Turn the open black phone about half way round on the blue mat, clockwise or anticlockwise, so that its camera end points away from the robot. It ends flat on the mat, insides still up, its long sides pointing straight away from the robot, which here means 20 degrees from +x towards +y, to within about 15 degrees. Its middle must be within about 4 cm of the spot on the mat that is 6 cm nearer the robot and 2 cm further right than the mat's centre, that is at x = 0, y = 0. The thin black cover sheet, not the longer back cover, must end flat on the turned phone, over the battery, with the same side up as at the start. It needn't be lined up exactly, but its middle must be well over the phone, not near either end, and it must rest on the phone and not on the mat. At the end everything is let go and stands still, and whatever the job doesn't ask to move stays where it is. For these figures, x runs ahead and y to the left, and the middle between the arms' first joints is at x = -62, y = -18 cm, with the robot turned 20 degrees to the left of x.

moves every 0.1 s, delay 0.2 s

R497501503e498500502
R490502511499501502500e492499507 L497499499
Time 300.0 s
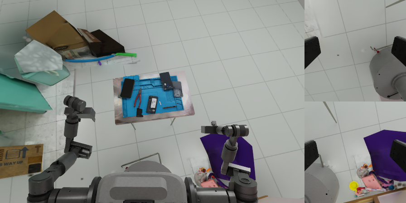C565 R599810342500595532600501498094e614797275 L388811358501600500600499499094e381784304

R478504521499502505500e484498515 L497499499
R466505531499502506500e476496521 L498500500
R455506538498502506500e468493527 L498500500
R445506544497502507500e462490531 L498499500
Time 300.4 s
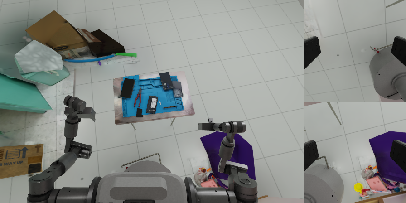C565 R592812349495595531600506497094e609796279 L388811358501600500600499499094e381784304

R436505546497501506500e458486533
R429503546498500504500e455482534
R424502544498500503500e452478533
R422501539498499501500e450474531
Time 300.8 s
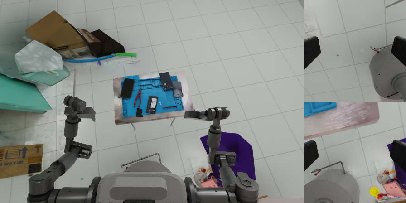C565 R568815367487595528599515494094e593792292 L388811358501600500600499499094e381784304

R421499534499498498500e450471528
R424497529500498496500e452469525
R430496523501498494500e455468521
R438496518502498493500e458469516
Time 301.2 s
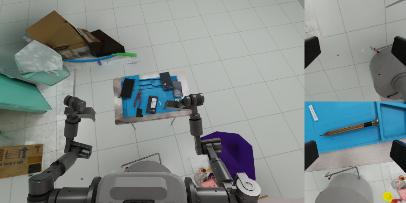C565 R535816383486596525599515495094e573781304 L388811358501600500600499499094e381784304

R447495514503498493500e463472511
R457495511504498494500e469475507
R468496508504498494500e475480505
R478497505503499495500e482484503
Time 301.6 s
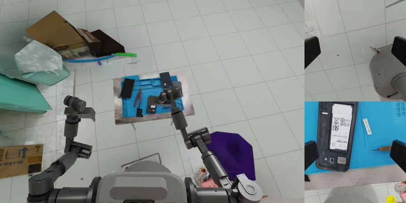C565 R510815390494596528600507499094e556769311 L388811358501600500600499499094e381784304

R488497503502500497500e489490502
R497498502e496496501
hold
R502500501
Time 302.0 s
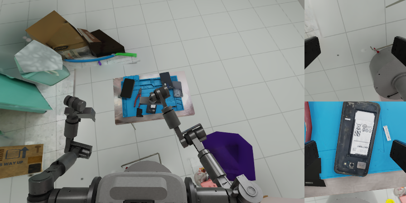C565 R501814392499595531600501500094e549763312 L388811358501600500600499499094e381784304

R502500500
R502500500
hold
R501506503498503500495
R501511505496505500495
R501512505495506500494
R500510505495506500495
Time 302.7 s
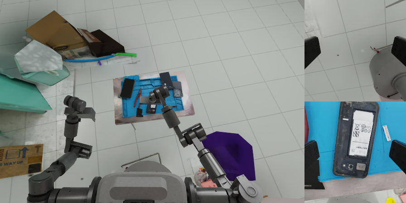C565 R502816393500596529600501497092e549762313 L388811358501600500600499499094e381784304

R500510505496506501500
R500511505496506501500
R501512505495506500500
R500509505496505500500
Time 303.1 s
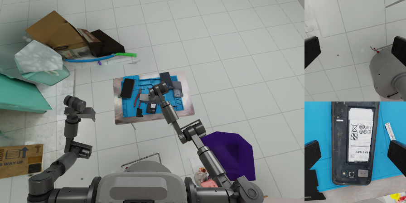C565 R502821395502597522599501488088e546755316 L388811358501600500600499499094e381784304

R499509503498502500500
R499511501
R500509500
R500505500
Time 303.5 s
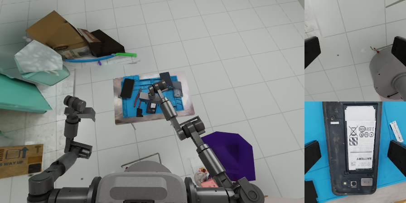C565 R502826397503598517598500482088e544747318 L388811358501600500600499499094e381784304

R500502500500500500495
R500500500500500500495
R500500500500500500492
R500500500500500500492
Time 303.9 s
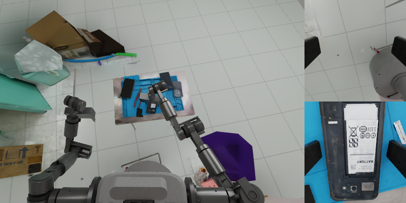C565 R502827397503598518598500482085e543746318 L388811358501600500600499499094e381784304

R500500500500500500492
R500500500500500500492
R500500500500500500492
R500500500500500500492
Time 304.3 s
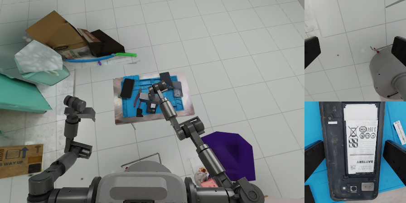C565 R502827397503598518598500482074e543746318 L388811358501600500600499499094e381784304

R500500500500500500492
R500500500500500500495
R500500500500500500495
R500493500500500500506
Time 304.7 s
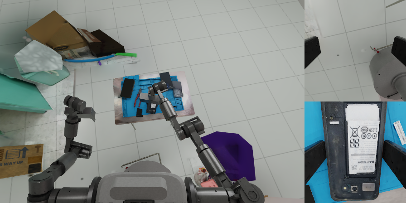C565 R502827397503598518598500482072e543746318 L388811358501600500600499499094e381784304

R500486500
R501470504502500502500
R502456508504500504500
R502473505503500502500
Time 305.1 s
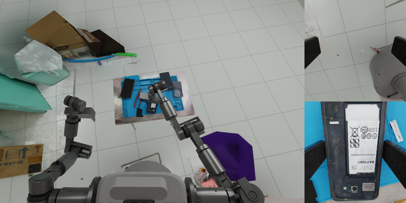C565 R502823396502598518598501483072e543747318 L388811358501600500600499499094e381784304

R502494501
hold
hold
hold
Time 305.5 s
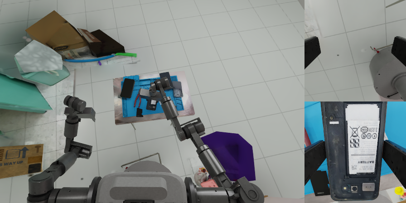C565 R502814398500598521598504483072e544749318 L388811358501600500600499499094e381784304

hold
R500500500500477495500
R500500500500454490500
R500500500500448489500
R500500500500448489500
R500500500499449489500
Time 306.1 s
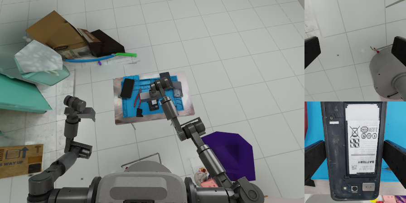C565 R502814398500598521596494529072e545749318 L388811358501600500600499499094e381784304

R501500501499449489500
R501499501500448489500
R500499500500448489500
R500499500500449489500
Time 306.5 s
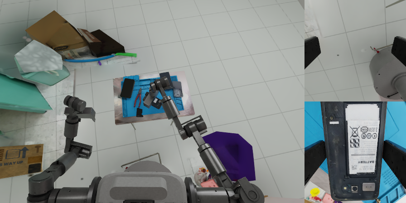C565 R502814398500598520543482588072e547749319 L388811358501600500600499499094e381784304

R500500500500449489500
R500500500500449489500
R500500500500449490500
R500500501500449489500
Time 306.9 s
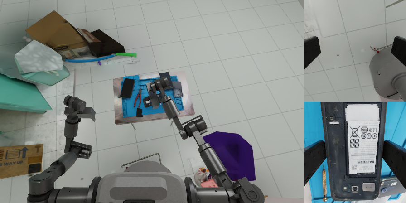C565 R502814398500598520463481591072e547749320 L388811358501600500600499499094e381784304

R501500501500449489500
R500500500499449489500
R500500500499449489500
R499506500500473494500
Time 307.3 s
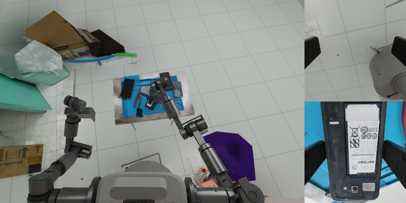C565 R503814398500598520407492535072e548749320 L388811358501600500600499499094e381784304

R500512501500496499500
R500514501
R500514502
R500508502e505502502
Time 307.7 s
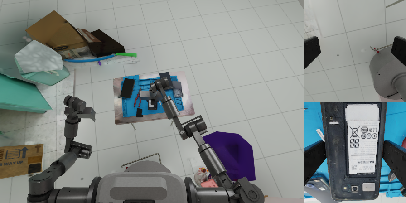C565 R503817399500598520400500502072e547749319 L388811358501600500600499499094e381784304

R500508501e505502502
R500512502
R500513502
R500512501
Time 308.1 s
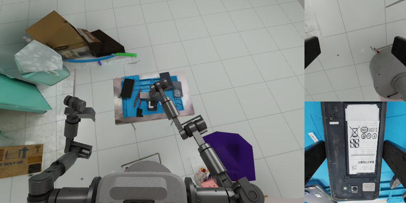C565 R502821399500598520400499502072e547749320 L388811358501600500600499499094e381784304

R500507501
R500505501
R500506501e502502501
R500504500e503502501
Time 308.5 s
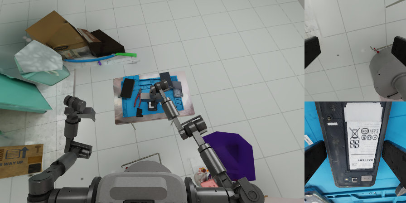C565 R503826400500598520400500502072e547749319 L388811358501600500600499499094e381784304

R500503500
R500502500500500500514
R500500500500500500510
hold
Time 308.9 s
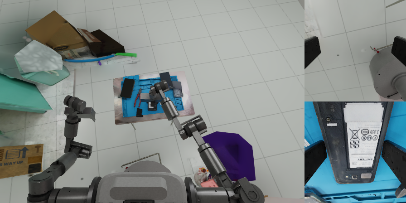C565 R502827400500598520400499502076e547749319 L388811358501600500600499499094e381784304

hold
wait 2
R500495500
R500488500
R500482496
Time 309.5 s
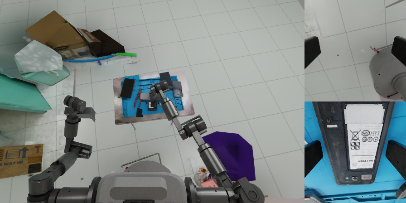C565 R502827400500598520400499502083e547749319 L388811358501600500600499499094e381784304

R500478492
R500488494
R500497499
hold
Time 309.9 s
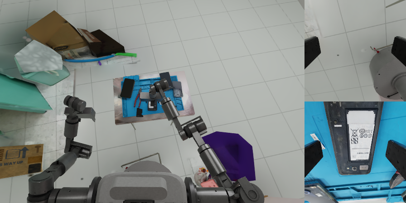C565 R502819398500598520400499501083e547750319 L388811358501600500600499499094e381784304

hold
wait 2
R495500496e499503498
R480498486501501501500e496505495
R465498473e492508493
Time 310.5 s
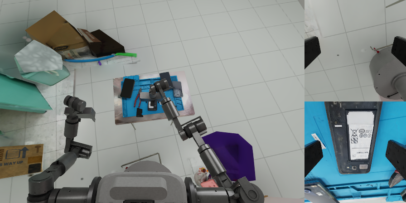C565 R502819398500598520400500502083e547751318 L388811358501600500600499499094e381784304

R455501460e489507491
R456504454e489507491
R464506456e491506492
R479505470499499499500e494503495
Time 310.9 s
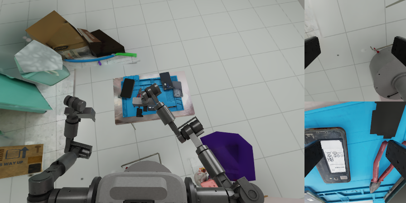C565 R487819386499598521400498504083e544753316 L388811358501600500600499499094e381784304

R492503488e496499498
R498500498
hold
hold
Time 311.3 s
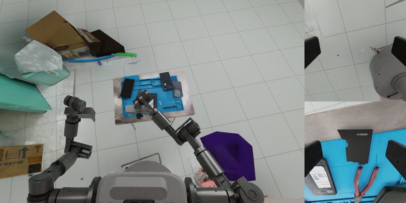C565 R479820375500598520400499502083e542755314 L388811358501600500600499499094e381784304

hold
R499506499500500500495
R498512499500501500495
R498512500500501500494
R499511500500500500494
R500511500500500500494
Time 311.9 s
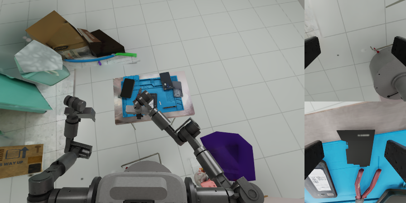C565 R479823375500598520400499504078e542755314 L388811358501600500600499499094e381784304

R499506500500500500494
R500504500500500500494
R500505500500500500495
R500504500500500500494
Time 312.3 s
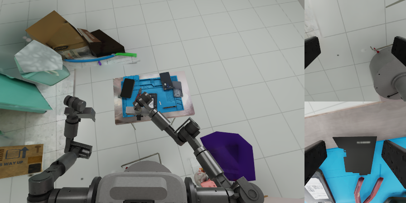C565 R479827375500598520400499504071e542755314 L388811358501600500600499499094e381784304

R500501500500500500494
R500500500500500500494
R500500500500500500494
R500500499500500500494
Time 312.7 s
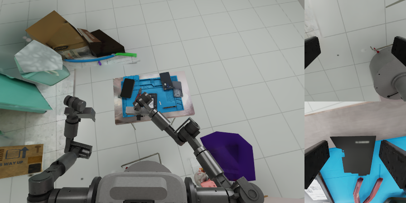C565 R478827375499598521400499504064e542755314 L388811358501600500600499499094e381784304

R500500500500500500494
R500500500500500500494
R500500500500500500494
R500500500500500500494
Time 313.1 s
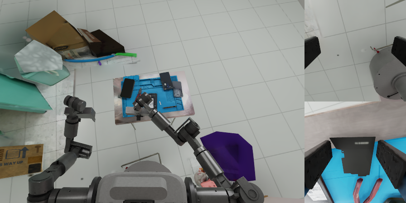C565 R478828375499598520400499504056e542755314 L388811358501600500600499499094e381784304

R500500500500500500494
R500500500500500500494
R500500500500500500494
R500500500500500500494
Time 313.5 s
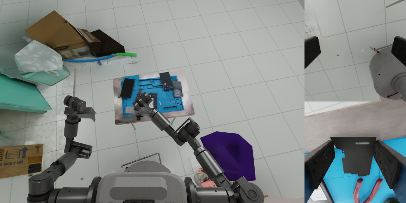C565 R478828375499598520400499504050e542755314 L388811358501600500600499499094e381784304

R500500500500500500495
R500500500500500500507
R500495500
R500489500
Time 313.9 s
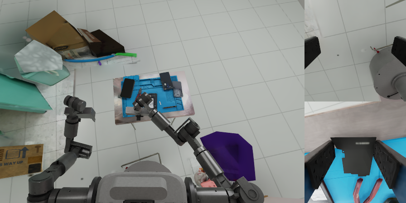C565 R478828375499598520400499504049e542755314 L388811358501600500600499499094e381784304

R501480500
R500472500
R500482501
R500495501
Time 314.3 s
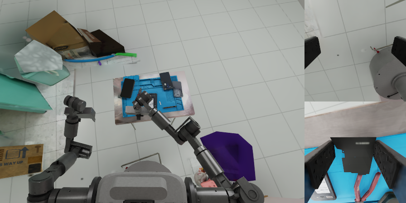C565 R479822375500598520400500504049e542754315 L388811358501600500600499499094e381784304

Re497502497
Re497502497
hold
hold
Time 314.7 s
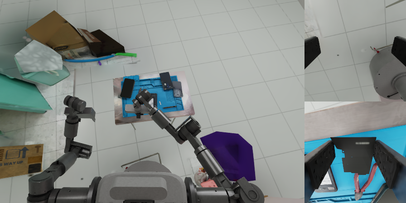C565 R479818376500598521400499504049e542753315 L388811358501600500600499499094e381784304

hold
hold
R505499507e501500500
R520500523e506502502
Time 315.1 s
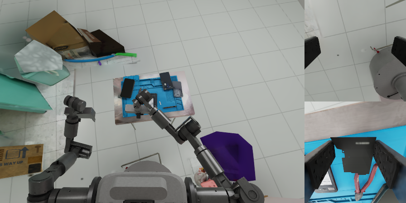C565 R479819375500598521400499504049e542753315 L388811358501600500600499499094e381784304

R538502538501500501500e513505504
R551505544e518507505
R553509537499500499500e516505505
R538508523e510502504
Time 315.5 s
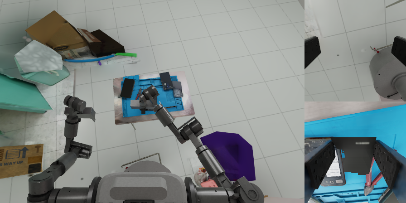C565 R489819386499598521400498502049e545754316 L388811358501600500600499499094e381784304

R516504509e505501501
R503501501
R500500500
hold
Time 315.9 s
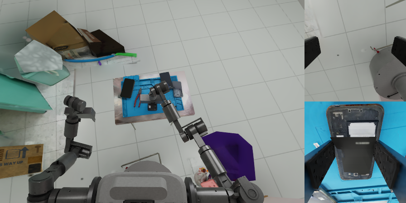C565 R502821395500598521400500503049e549755317 L388811358501600500600499499094e381784304

hold
R499506500
R498512500
R498509500
R499505500
R500504500
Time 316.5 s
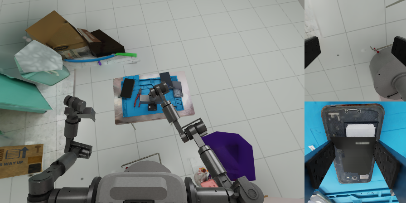C565 R502824395500598521400499503049e549755317 L388811358501600500600499499094e381784304

R500502500500500500516
R500501500500500500516
R500500500500500500505
hold
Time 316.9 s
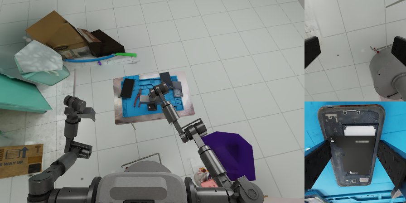C565 R501825395500598521400499503062e549755317 L388811358501600500600499499094e381784304

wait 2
R500493500
R501485500
R500470493
R500457485
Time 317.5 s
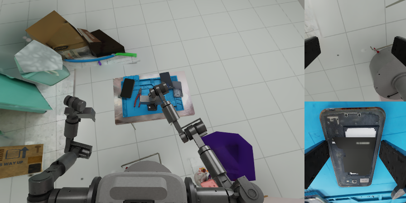C565 R502824394500598520400500502065e549755317 L388811358501600500600499499094e381784304

R500474490e506500504
R501494498e506499504
hold
hold
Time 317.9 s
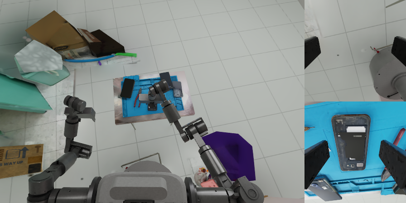C565 R501811391500598521400499502065e550755318 L388811358501600500600499499094e381784304

hold
hold
hold
hold
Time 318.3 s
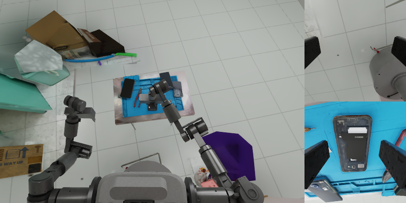C565 R501812391500598520400499502065e550755318 L388811358501600500600499499094e381784304

hold
hold
hold
hold
